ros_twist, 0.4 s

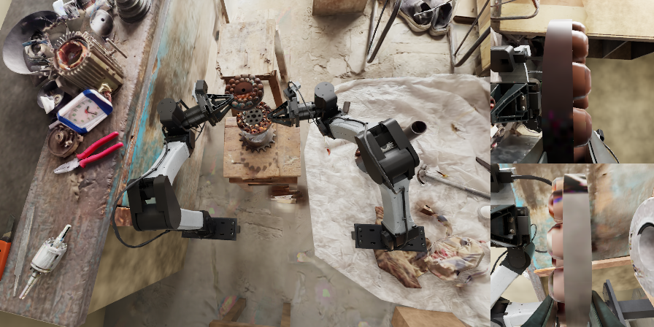R 378 72 155, -13 99 -5, -2 -5 -100, 22. L 384 192 269, 42 -91 -1, 4 0 100, 22. Camera 2 1 945, 25 19 -95, 5 -98 -18

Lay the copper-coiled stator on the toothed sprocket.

right_twist: {linear: {x: -0.008, y: 0.001, z: -0.078}, angular: {x: -0.01, y: 0.01, z: 0.00}}
right_gripper: {position: 0.000}
left_twist: {linear: {x: 0.000, y: 0.000, z: 0.000}, angular: {x: 0.00, y: 0.00, z: 0.00}}
left_gripper: {position: 0.000}
